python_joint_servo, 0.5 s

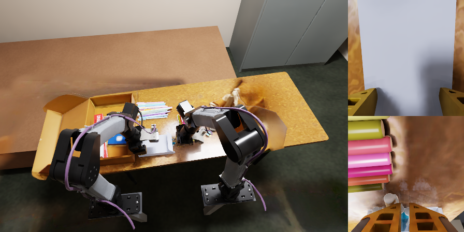R joints 24 99 50 -34 -22 115, 244 -55 20, -5 38 -92, -100 -2 5, 4. L joints -16 93 49 -41 18 73, 246 104 41, -1 -31 -95, -100 1 0, 60. Camera -128 -14 854, 53 -3 -85, -10 -99 -2
right.servo_j([0.420, 1.732, 0.867, -0.587, -0.378, 2.000])
right.gripper.move(0.004)
left.servo_j([-0.288, 1.618, 0.857, -0.722, 0.307, 1.273])
left.gripper.move(0.060)

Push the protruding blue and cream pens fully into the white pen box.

right.servo_j([0.150, 1.684, 0.794, -0.555, -0.765, 1.768])
left.servo_j([-0.287, 1.619, 0.847, -0.718, 0.296, 1.273])
